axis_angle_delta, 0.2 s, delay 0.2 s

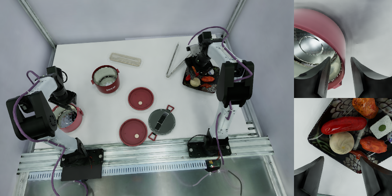R 389 -310 87, 22 7 -97, 32 -95 0, 70. L 272 384 50, 7 23 -97, 92 -40 -3, 39. Camera -151 -8 888, 46 -2 -89, -7 -100 -2

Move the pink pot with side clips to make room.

right position: 0.0 0.0 0.0; rotation: -0.39 -0.22 -0.89 0.1; gripper: 7.0
left position: 0.4 0.1 0.2; rotation: 0.50 -0.73 -0.46 1.1; gripper: 0.0
